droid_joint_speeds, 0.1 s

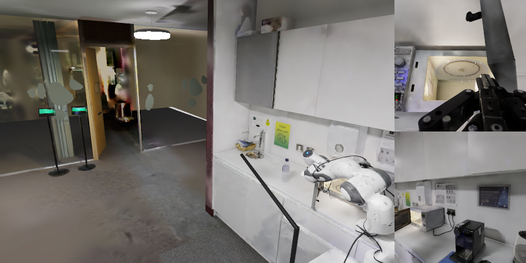R joints 0 -28 68 -125 -19 132 78, 513 -265 253, 4 -69 -73, 100 5 1, 0. Camera -409 1308 1060, 84 -47 -27, -49 -87 0

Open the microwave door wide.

[-0.61, 0.09, 0.74, 0.43, -0.02, -0.21, 0.15, 1.00]
